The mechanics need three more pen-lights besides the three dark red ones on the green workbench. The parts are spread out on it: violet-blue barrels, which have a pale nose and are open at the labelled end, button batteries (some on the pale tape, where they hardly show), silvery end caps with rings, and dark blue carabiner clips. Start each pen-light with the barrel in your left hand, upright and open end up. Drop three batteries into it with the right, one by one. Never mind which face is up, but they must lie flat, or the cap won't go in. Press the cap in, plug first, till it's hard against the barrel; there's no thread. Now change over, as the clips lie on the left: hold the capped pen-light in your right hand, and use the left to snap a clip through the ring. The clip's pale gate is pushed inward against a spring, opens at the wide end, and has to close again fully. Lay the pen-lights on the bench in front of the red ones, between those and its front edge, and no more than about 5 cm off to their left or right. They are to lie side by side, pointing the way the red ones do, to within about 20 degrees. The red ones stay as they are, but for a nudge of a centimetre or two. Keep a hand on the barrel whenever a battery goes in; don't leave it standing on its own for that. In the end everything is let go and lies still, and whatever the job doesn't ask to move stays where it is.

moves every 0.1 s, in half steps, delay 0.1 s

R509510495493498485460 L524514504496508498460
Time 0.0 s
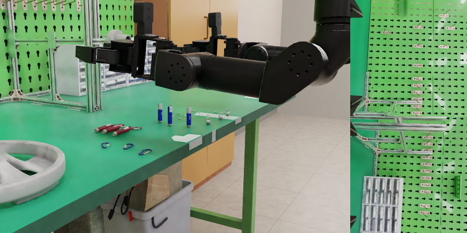C512 R497522627413495548549496587108e626518563 L442515524411487544545499589108e565519449

R516522488488494470460 L547528511492514495460
R523516484489494467460e536498539 L560542510490518492460e509492431
R524516485489494467460e529492555 L566542511489518490460e501488422
R520516483491492466460 L567542513488520491462
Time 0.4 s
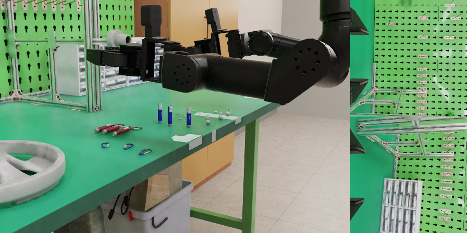C512 R500527624413519545545495589062e630518566 L450519525415491553553500585061e567518442

R518510487489494467468 L568542515490520492475
R518510487487494468483e484484547 L565542510490518492490
R518508491487494468494e476480552 L567542510489518490500e505484447
R517510494491494466500 L567542510489520490500e501482448
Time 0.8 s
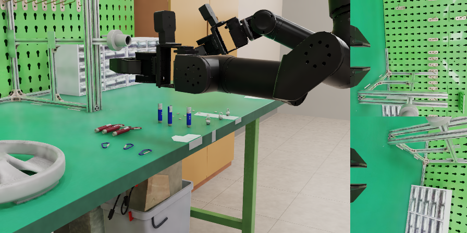C512 R505533620419546537539493592025e629516574 L463526528423500564564503577031e569516432

R515508491490494469500 L567542513489520493500
R514506492488494470500 L566542511490518492500
R513508490487494468500 L567542510490520492500
R513510490487494468500e440466537 L566542509489520490500
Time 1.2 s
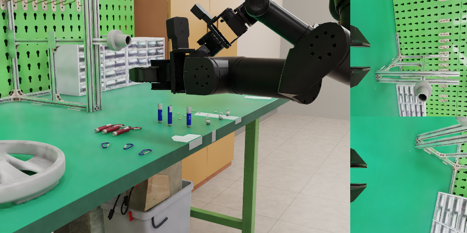C512 R510538617433569529532492594025e620511582 L476533531433508574574504567031e570513424

R512510488487494468500e452450563 L565542510489518490500
R517512497488496465500 L566538511490518492500
R522514505490496464500 L567540510490518492500
R528520504488498461500e459416579 L567540510490520492500
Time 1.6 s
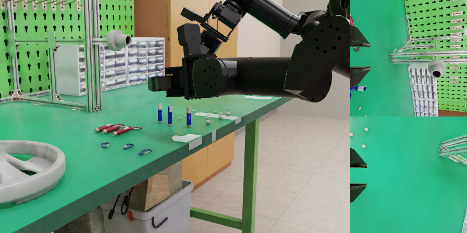C512 R513542612450585517526496596025e611502592 L488540533444517581582504557031e571511419

R526520505488500461500e452418560 L567540510490520492500
R526522505490508464500 L565540510489518493500
R527524498489514467500 L566540509488518491500
R522528479484522474500 L567538510489518490500
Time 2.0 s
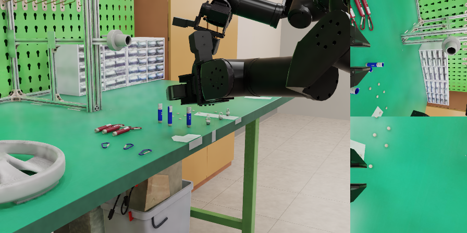C512 R520547611475596509528499596025e603490601 L501548536456525586589503545031e571509416

R522526482488530481500 L566538511490520492500
R521528480490536487500e519516500 L555542513493516493500
R523530481492538491500e536522506 L540546515494512494500
R531530493499536491500 L519536519496506498500
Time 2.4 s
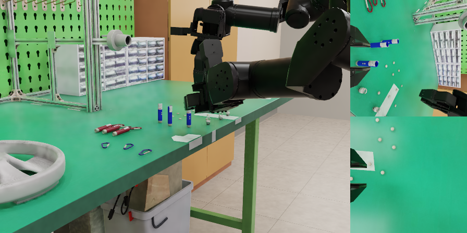C512 R523552607487599504550503587025e601491599 L513556538468533589594500533031e570509415

R527528486496536493500 L500526519
R525526483492536495500 L496512512
R526526489496536493500 L497504507
R529528489498536492500 L498498504
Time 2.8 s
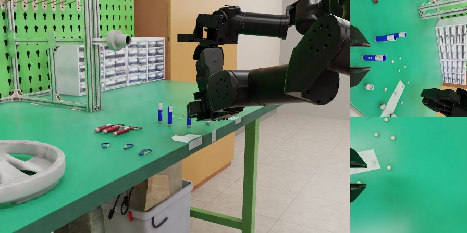C512 R527556604492600503572504570025e609496599 L514561540470534589595500532031e570510418

R526526489499534494500
R519516493500520496500
R516514492498516497500e518494515
R513512494498522497500e517494513
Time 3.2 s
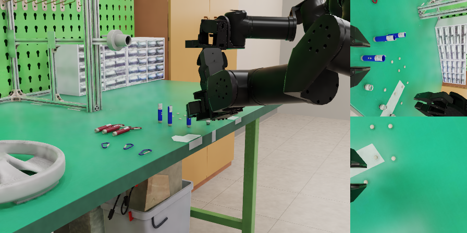C512 R531560602496600502585502553025e615497601 L513561540470534589595500532031e570510418

R514512496500520496500
R510510494499514498500
R510512494498514497500
R511510495498516497500e509488515
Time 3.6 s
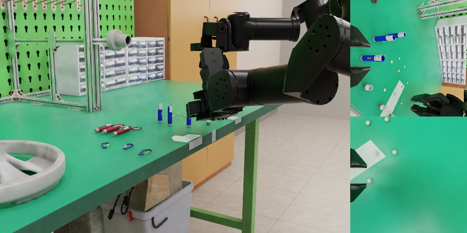C512 R533562601498600501591501541025e617497602 L513561541470534589595500532031e570510418

R510510494498516497500e510484520
R508506502502510499500
hold
hold
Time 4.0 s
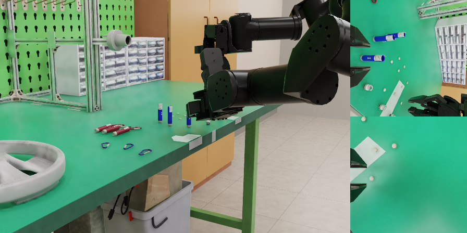C512 R535564600500600500595500532025e619496604 L513561541470534589595500532031e570510418

hold
hold
R502506503 L500504504
R502512503 L499506510
R504512502 L498506508
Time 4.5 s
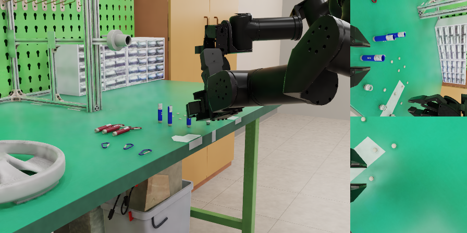C512 R535564600499600500595501532025e619495604 L513561541470534589595500532031e569511419

R504514502e496480517 L496506509
R504514502e494476520 L496508509
R503508512 L498506508
R500508507 L496506509
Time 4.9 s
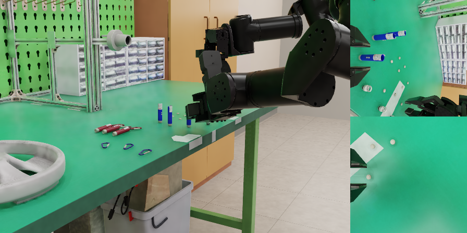C512 R535567600500600500595501532025e619493606 L513563543470534589595500532031e569512421

R502512503 L497506511
R501510502e493484511 L496504509
R500512500e491482512 L496506509
R501510509 L497508511
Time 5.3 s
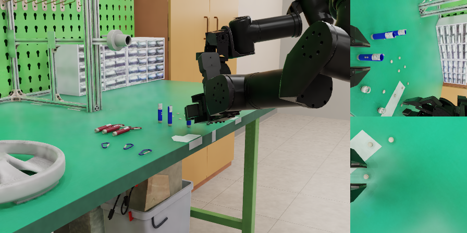C512 R535570600499600499595501532025e618492607 L512564545470534589595500532031e569513423

R500508504 L498506508
R501510502 L498506508
R500510500 L497506511
R499508498e490486506 L498506508
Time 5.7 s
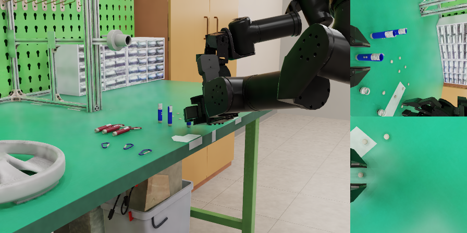C512 R536572602500600500595500532025e618491608 L512565547470534589595500532031e568514425

R500508496e488484507 L496506509
R499506506 L496508509
R499506503 L496504509
R500506500 L496506509
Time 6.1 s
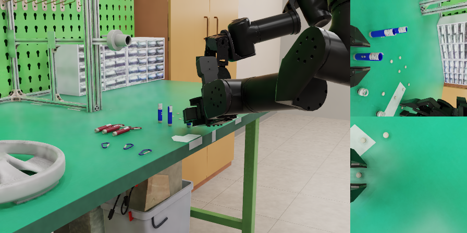C512 R536573601500600500595500532025e617489609 L511567549470534589595500532031e568514427

R499508498 L496508509
R500500500 L500500500
R500500500 L500500500
hold
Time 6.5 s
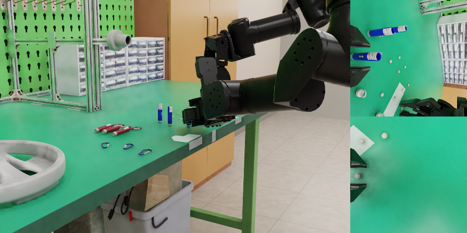C512 R535573602499600500595501532025e616489609 L511567550470534589595500532031e567515429

L501506497
hold
L500506500
L500510500
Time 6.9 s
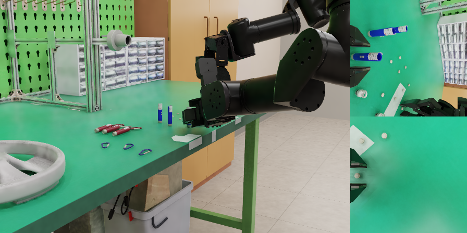C512 R535573602499600500595501532025e616489609 L511568550470534589595500532031e567515429

L500514500
L498514501
L499514503
L499512503
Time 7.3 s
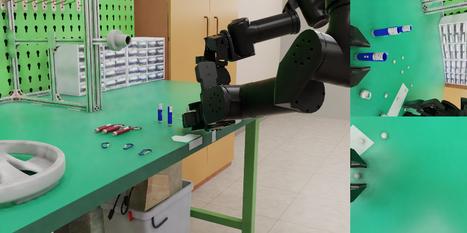C512 R535573602499600500595501532025e616489609 L511570550470534589595500532031e567515430

L500508500
L499504498
L501504497
L501504497
